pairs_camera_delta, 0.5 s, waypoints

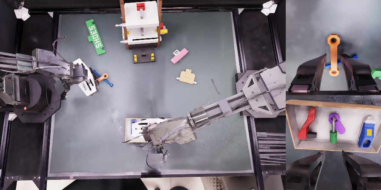R 35 110 721, -1 4 100, -100 6 -1, 29. L -205 -60 811, 16 9 98, -47 -87 16, 26. Camera 802, 0 -21 -98

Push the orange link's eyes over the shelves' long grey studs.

R: position x=+0 y=+0 z=+0 grip=+1 | L: position x=+0 y=+0 z=+1 rotation rx=+0.0 ry=-0.1 rz=-0.5 grip=-26
